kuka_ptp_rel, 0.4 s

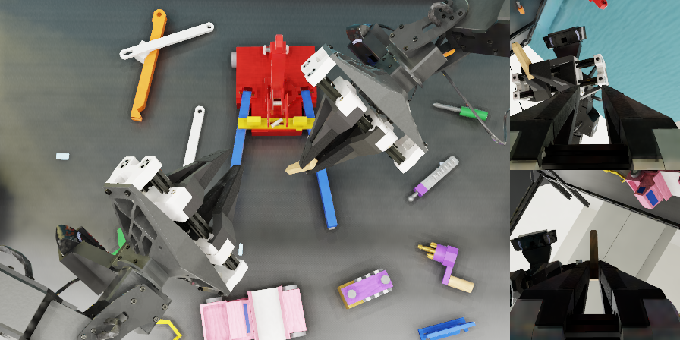R joints -24 -1 36 78 61 28, 33 -56 181, -59 68 -43, -46 -72 -51, 6. L joints -26 9 21 77 80 109, 7 31 240, 84 -46 -28, 51 51 69, 18. Camera -149 -10 780, 27 2 -96, 3 -100 -1

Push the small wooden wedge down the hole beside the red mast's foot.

R: PTP_REL {A1 -1.93, A2 -0.22, A3 2.46, A4 -1.05, A5 -7.62, A6 11.67}
R: GRIP(0.0)
L: PTP_REL {A1 5.01, A2 -0.45, A3 -4.27, A4 -8.53, A5 -1.69, A6 -5.31}
L: GRIP(18.8)
